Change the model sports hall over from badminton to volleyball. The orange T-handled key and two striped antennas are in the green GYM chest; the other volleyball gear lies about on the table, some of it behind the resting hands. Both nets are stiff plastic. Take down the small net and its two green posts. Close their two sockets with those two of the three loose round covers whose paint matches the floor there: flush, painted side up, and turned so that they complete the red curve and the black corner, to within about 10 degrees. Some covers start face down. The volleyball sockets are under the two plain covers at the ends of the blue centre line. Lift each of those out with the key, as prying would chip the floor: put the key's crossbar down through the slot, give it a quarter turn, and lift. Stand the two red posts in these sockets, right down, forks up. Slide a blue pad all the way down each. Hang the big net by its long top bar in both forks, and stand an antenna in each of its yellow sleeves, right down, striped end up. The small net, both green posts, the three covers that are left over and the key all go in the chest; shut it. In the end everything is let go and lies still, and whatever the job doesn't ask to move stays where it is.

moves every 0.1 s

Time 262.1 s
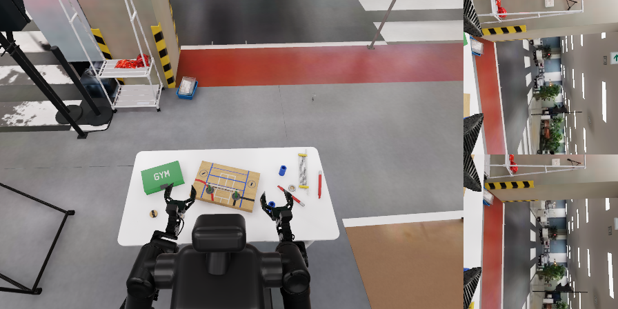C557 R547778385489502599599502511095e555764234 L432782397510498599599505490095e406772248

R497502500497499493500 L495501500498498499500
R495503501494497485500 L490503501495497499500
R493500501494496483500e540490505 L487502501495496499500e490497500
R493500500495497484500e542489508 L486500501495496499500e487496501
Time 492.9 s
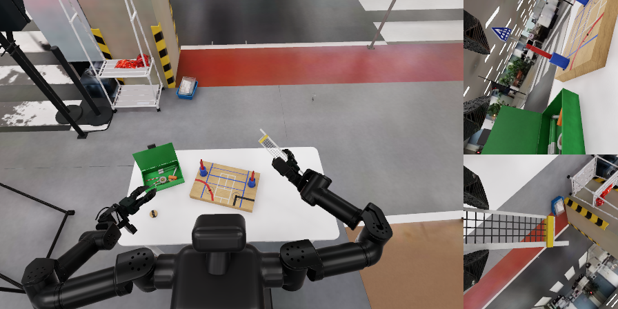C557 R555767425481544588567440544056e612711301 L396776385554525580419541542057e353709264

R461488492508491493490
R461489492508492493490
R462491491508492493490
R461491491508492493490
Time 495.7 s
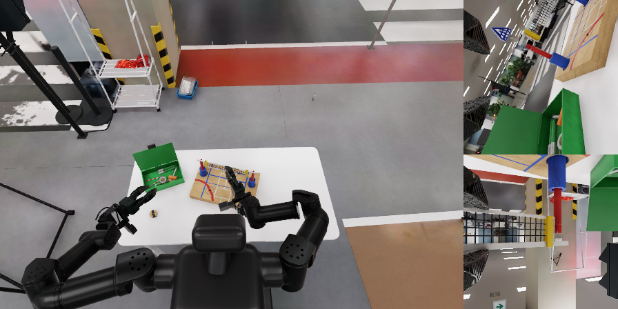C557 R487785416458501591500400501056e577739334 L396776385554525580419541542057e353709264

R500500509
R501500509
R501499509
R500498506
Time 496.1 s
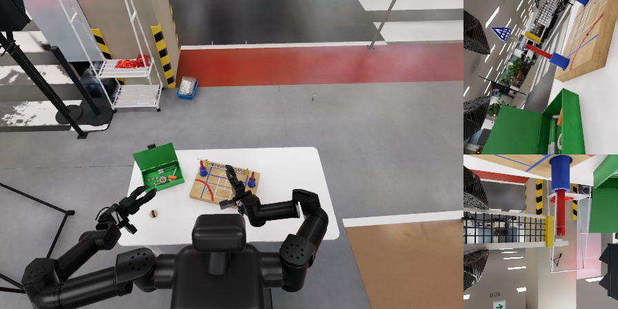C557 R487786418458501591500400501056e577738335 L396776385554525580419541542057e353709264

R500497504
R499497503
R499497503
R499497502
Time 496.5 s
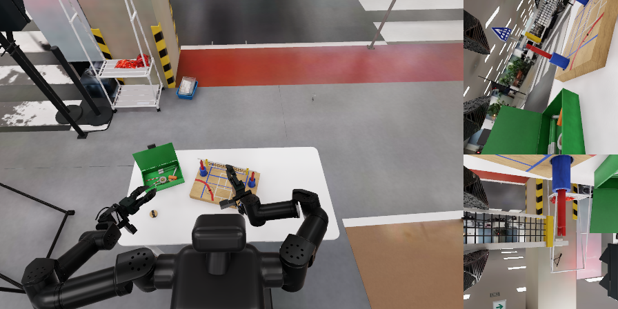C557 R488786419458501591500400501056e577738335 L396776385554525580419541542057e353709264

R499497502
R499497502
R500498501
hold
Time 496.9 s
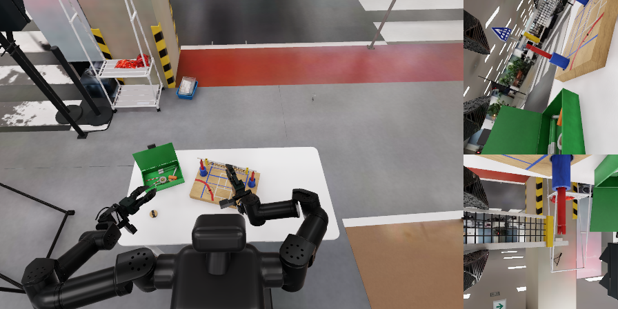C557 R487785419458501591500400501056e576738335 L396776385554525580419541542057e353709264

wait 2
R501505500
R501509500
R501508500
R500506499
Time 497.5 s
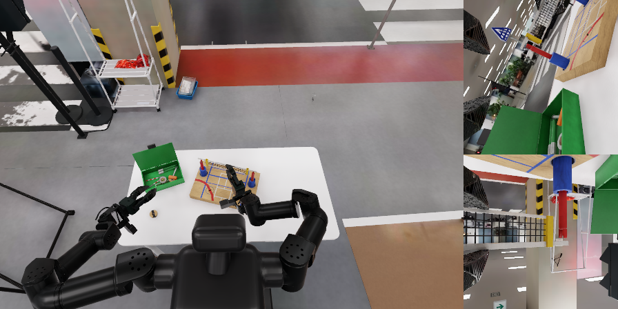C557 R488787420458500591500400501056e576739335 L396776385554525580419541542057e353709264

R500506499
R500508498
R500509498
R500510498
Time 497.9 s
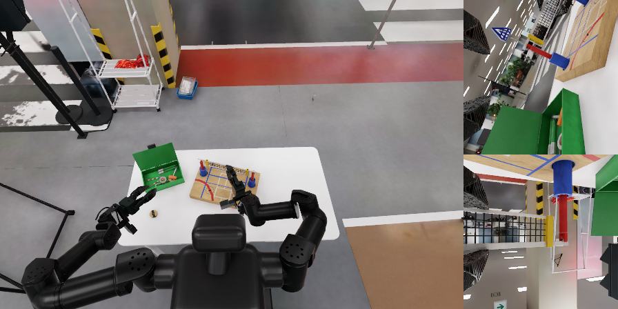C557 R488790420458500591500400501056e575740334 L396776385554525580419541542057e353709264

R499510499
R499510499
R500506498
R500503498
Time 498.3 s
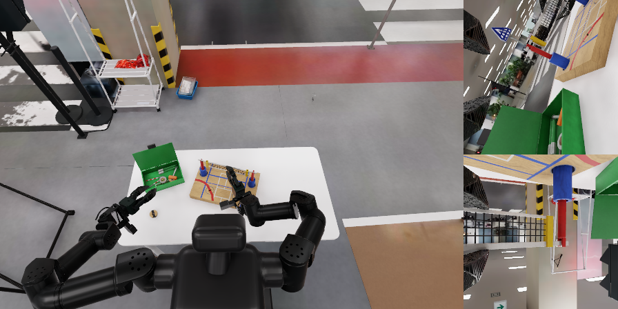C557 R488792420458500591500400500056e574741334 L396776385554525580419541542057e353709264

R500503498
R500503498
R500503498
R500503498
R500503498
R500503498
R500503499
R500502499
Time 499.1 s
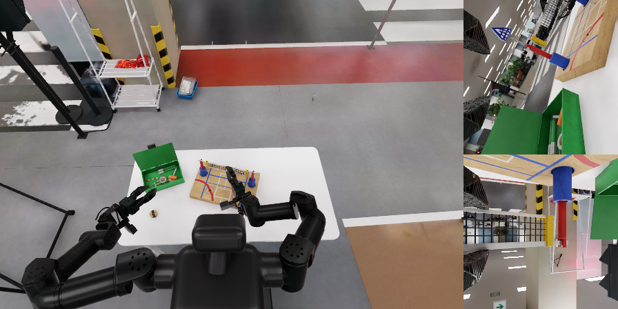C557 R488792419458500591500400500056e574741334 L396776385554525580419541542057e353709264

hold
hold
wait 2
R500500500500500500525 L493511509498502508500
R500500500500500500525 L486521518496503516500
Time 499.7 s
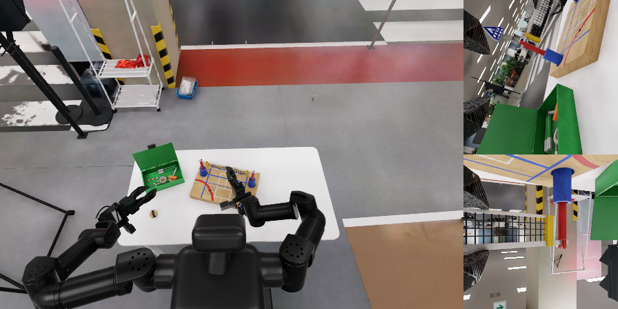C557 R488793419458501591500400501063e574742334 L394780386554532578417535543057e353709266

R500499500501500500522 L489510516499502510500
R500498501501500500511 L490509515499503510493
R500498501 L486520518497504515493
R507498488 L485518523497504516491
